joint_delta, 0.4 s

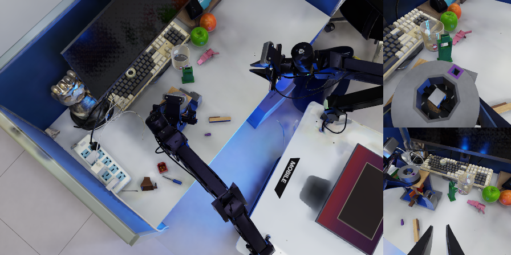R joints 17 58 57 -24 -1 -1, 341 -204 284, 84 27 -47, 30 -95 -1, 15. L joints -20 132 116 -28 41 33, 524 3 156, 28 -80 -53, -94 -34 3, 85. Camera 269 337 1332, 14 -23 -96, -86 -50 0

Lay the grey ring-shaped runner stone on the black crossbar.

R500500500500500500501 L508475482514516506501
